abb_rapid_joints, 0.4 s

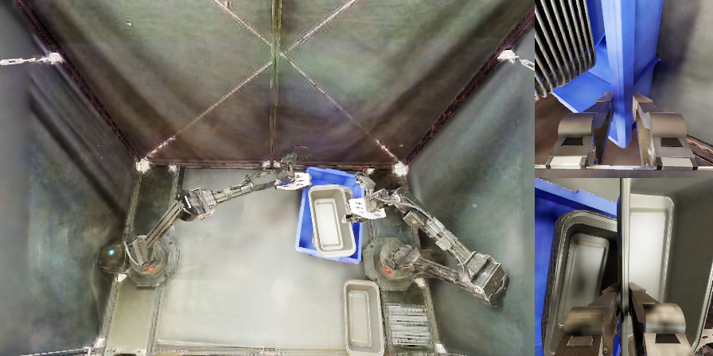R joints -48 -40 36 25 76 34, 99 -254 245, -5 50 -87, -8 86 50, 6. L joints 28 44 -29 -10 33 -51, 305 -147 77, 24 -63 -74, 16 77 -61, 16. Camera -237 15 1239, 44 0 -90, 2 -100 1
T_ROB_R: MoveAbsJ [-48.3,-39.6,35.8,25.1,75.7,34.4], vmax, fine, tool0;
T_ROB_R: g_MoveTo 6.1;
T_ROB_L: MoveAbsJ [28.2,44.0,-29.3,-10.1,32.6,-51.0], vmax, fine, tool0;
T_ROB_L: g_MoveTo 15.7;

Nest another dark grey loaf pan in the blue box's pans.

T_ROB_R: MoveAbsJ [-62.4,-39.9,49.9,26.3,64.0,29.5], vmax, fine, tool0;
T_ROB_R: g_MoveTo 0.0;
T_ROB_L: g_MoveTo 0.0;
